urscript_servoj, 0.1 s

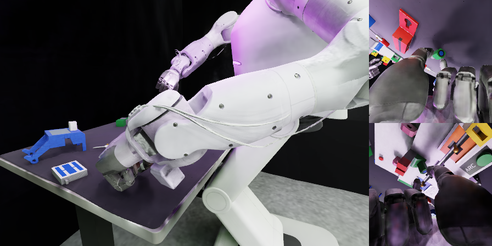R joints 102 -11 -47 63 -118 -39 25, 490 23 97, 22 21 -95, 0 -98 -21, 25, tips -38 -78 198, -35 -108 196, -18 -75 99, 1 -78 90, 19 -87 80. L joints -31 -34 125 91 -125 15 21, 275 480 18, 28 -43 -86, 82 57 -2, 25, tips -43 79 196, -41 112 197, -17 75 101, 3 76 93, 21 82 84. Camera -30 775 243, 47 -85 -26, -88 -48 0
servoj([1.7820, -0.1913, -0.8167, 1.0975, -2.0558, -0.6789, 0.4289]) # right
rq_move(188) # right
set_thumb([-0.038, -0.078, 0.198]) # right
set_index([-0.035, -0.108, 0.196]) # right
set_middle([-0.018, -0.075, 0.099]) # right
set_ring([0.001, -0.078, 0.090]) # right
set_little([0.019, -0.087, 0.080]) # right
servoj([-0.5401, -0.5990, 2.1826, 1.5833, -2.1843, 0.2685, 0.3733]) # left
rq_move(187) # left
set_thumb([-0.043, 0.079, 0.196]) # left
set_index([-0.041, 0.112, 0.197]) # left
set_middle([-0.017, 0.075, 0.101]) # left
set_ring([0.003, 0.076, 0.093]) # left
set_little([0.021, 0.082, 0.084]) # left

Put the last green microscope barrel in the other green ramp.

rq_move(181) # right
servoj([-0.5416, -0.6108, 2.1675, 1.5731, -2.1733, 0.2537, 0.3656]) # left
rq_move(182) # left
set_index([-0.041, 0.112, 0.196]) # left
